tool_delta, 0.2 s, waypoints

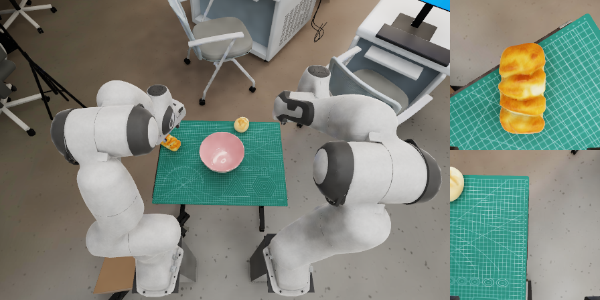R 290 880 619, -2 100 1, 100 2 1, 78. L -236 1006 647, 0 100 0, 55 0 84, 78. Camera 1137, 1 87 49, 100 -1 0

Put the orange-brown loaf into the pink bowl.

R505501504498499501500 L500500500500500500501
